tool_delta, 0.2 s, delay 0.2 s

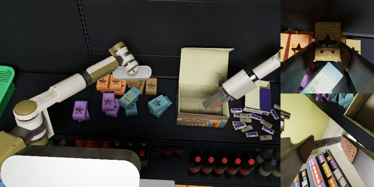R 252 848 523, -74 61 -28, 51 79 34, 59. L -36 993 762, -2 86 50, 100 0 2, 45. Camera 1083, 0 83 56, 100 0 0

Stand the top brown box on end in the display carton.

R521499511500501500498 L509501481500500500495
